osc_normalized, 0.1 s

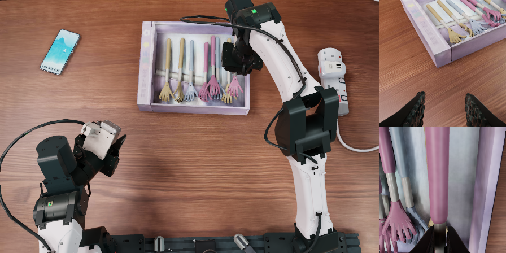R 464 -99 72, 3 7 -100, -8 -99 -7, 8. L 264 208 141, 74 -40 -54, -52 -85 -8, 33. Camera 40 30 906, 30 0 -95, -2 -100 -1

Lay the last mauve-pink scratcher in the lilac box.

[0.006, -0.001, -0.066, -0.001, 0.008, 0.000, 1.00, 0.001, 0.001, -0.008, 0.006, 0.011, 0.001, 0.25]
